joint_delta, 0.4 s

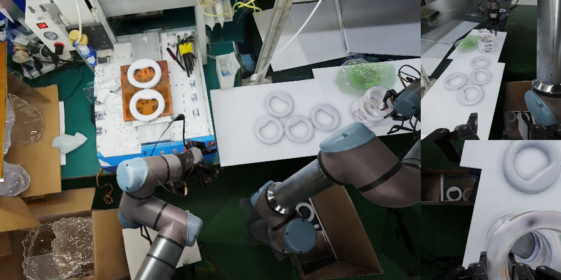R joints 8 -67 89 -112 -90 20, 217 -912 137, -1 0 -100, 98 -20 -1, 28. L joints 37 -91 107 -144 -122 -144, 347 -166 361, -11 -73 -67, -99 16 -1, 55. Camera 197 -60 1220, 24 -14 -96, -49 -87 0

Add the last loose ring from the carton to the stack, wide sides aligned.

R495516495490500510472 L500500500500500500501
